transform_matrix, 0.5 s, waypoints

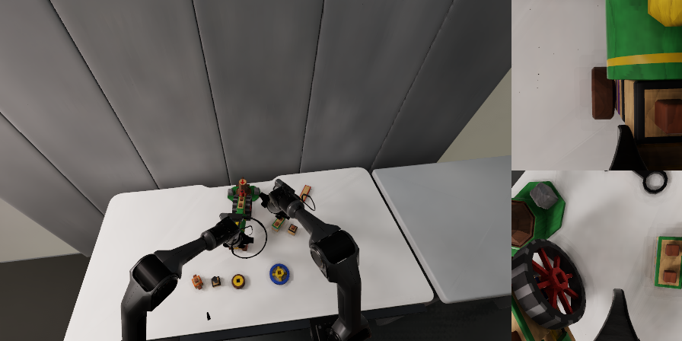R 451 -146 142, 38 2 -93, -65 -71 -28, 44. L 344 14 96, 26 -4 -97, -18 -98 0, 31. Camera -75 -47 1007, 65 -4 -76, -9 -100 -3
right matrix: 0.661 -0.650 0.375 0.451 -0.706 -0.708 0.018 -0.146 0.254 -0.277 -0.927 0.142; gripper: 0.044
left matrix: 0.950 -0.179 0.256 0.344 -0.174 -0.984 -0.042 0.014 0.259 -0.005 -0.966 0.096; gripper: 0.031

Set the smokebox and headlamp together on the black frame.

right matrix: 0.662 -0.649 0.374 0.451 -0.705 -0.709 0.018 -0.146 0.253 -0.275 -0.927 0.142; gripper: 0.046
left matrix: 0.952 -0.177 0.250 0.343 -0.173 -0.984 -0.038 0.014 0.252 -0.007 -0.968 0.091; gripper: 0.000
